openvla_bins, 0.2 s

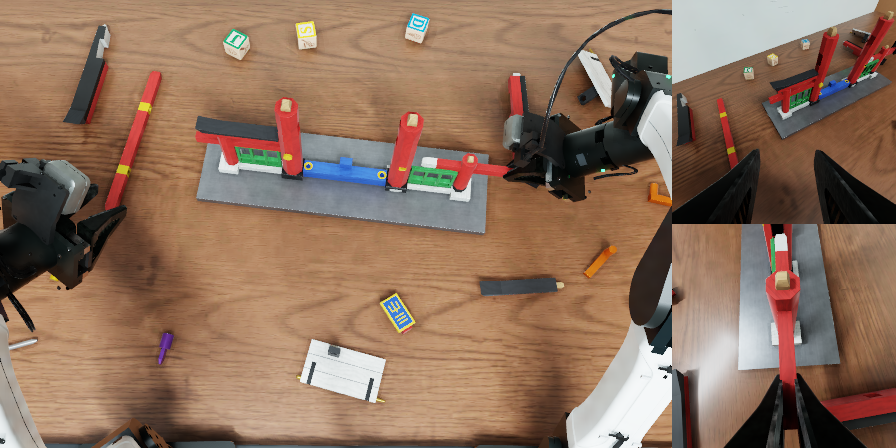R 245 -71 871, -66 18 73, 13 -93 35, 10. L -263 -22 711, 51 -49 71, 80 57 -19, 44. Camera 885, 1 -33 -94

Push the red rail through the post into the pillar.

128 128 128 128 128 128 23 128 128 128 128 128 128 122
